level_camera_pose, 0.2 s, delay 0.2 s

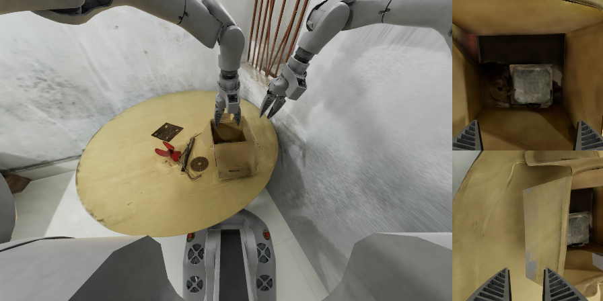R 191 356 524, -25 96 9, -97 -24 -9, 36. L 7 404 511, -2 99 13, -98 1 -18, 102. Base. Head 0 50. Camera 598, 0 77 64, 100 -1 0
R548589381475596509403476491036 L502601378498599513402501482102 B500500500 E500500

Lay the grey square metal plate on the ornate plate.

L501624378498599512402501482104 E500499
